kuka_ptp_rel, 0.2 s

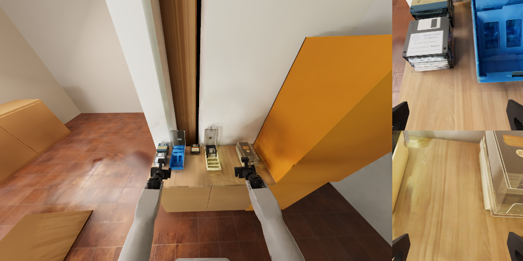R joints 5 -9 0 99 0 -39 0, 603 -281 160, 81 -6 -59, 3 -99 13, 89. L joints -5 9 1 -96 1 39 0, 602 300 145, 79 8 -61, 0 -99 -14, 89. Torso joints -76. Base. Camera 155 59 883, 77 -1 -64, -1 -100 0

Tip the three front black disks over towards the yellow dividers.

R: GRIP(89.2)
L: GRIP(89.0)
SET_base({forward 10.2, left 1.0, turn_left 0.00})
